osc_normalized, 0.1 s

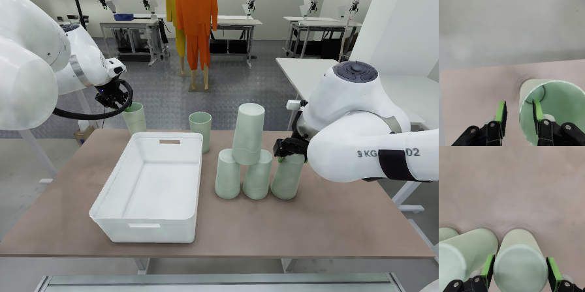R 396 -229 143, 35 -1 -94, -1 -100 1, 69. L 696 405 144, 34 -7 -94, -1 -100 7, 36. Camera -79 11 576, 78 -2 -63, -1 -100 2

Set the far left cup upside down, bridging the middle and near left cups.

[0.000, 0.000, 0.000, 0.000, 0.000, 0.000, 0.31, 0.000, 0.000, 0.000, 0.000, 0.005, 0.001, 1.00]
